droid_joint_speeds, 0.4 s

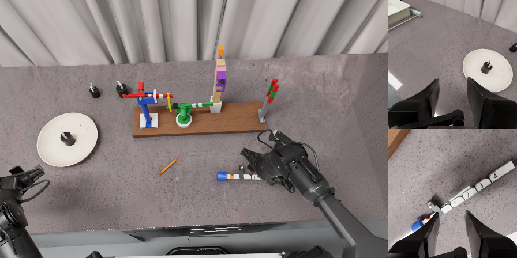R joints 26 77 -60 0 66 63, 247 -188 74, 17 6 -98, -62 -77 -15, 37. L joints 39 50 -56 0 52 0, 207 446 211, 59 48 -65, 61 -79 -3, 40. Camera 2 9 852, 45 -1 -89, -3 -100 0

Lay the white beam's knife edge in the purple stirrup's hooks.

[-0.11, -0.05, 0.06, 0.01, 0.00, 0.57, 0.63, 0.00, 0.00, 0.00, 0.00, 0.00, 0.00, 0.59]
